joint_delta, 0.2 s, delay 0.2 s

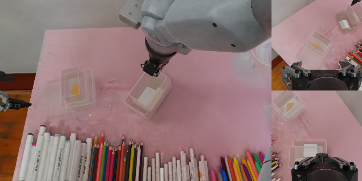R joints 27 71 -103 73 92 -29 -8, 518 -37 99, 12 25 -96, 86 -51 -3, 3. L joints -11 -22 76 -91 -65 27 22, 444 281 142, 22 -41 -88, -71 -69 14, 100. Camera 145 -205 871, 37 25 -89, 10 -97 -23

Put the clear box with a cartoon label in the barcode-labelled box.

R511519478504513504515497 L500501501500501501499499
